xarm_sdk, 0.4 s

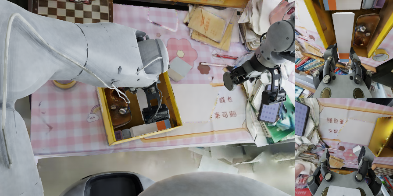R 391 -331 201, -17 -3 -98, -17 99 0, 93. L 380 -7 168, 5 -26 -97, -17 95 -26, 34. Camera 155 192 870, 26 -29 -92, -9 -96 27
right.set_servo_cartesian([390.9, -331.1, 200.5, -179.8, -10.0, -170.2])
right.set_gripper_position(657)
left.set_servo_cartesian([379.8, -6.9, 168.0, -165.0, 0.0, -169.9])
left.set_gripper_position(238)

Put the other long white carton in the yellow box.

right.set_servo_cartesian([390.8, -331.1, 200.3, -179.8, -10.0, -170.1])
right.set_gripper_position(664)
left.set_servo_cartesian([402.4, -87.2, 167.3, -158.9, -0.1, -169.9])
left.set_gripper_position(0)
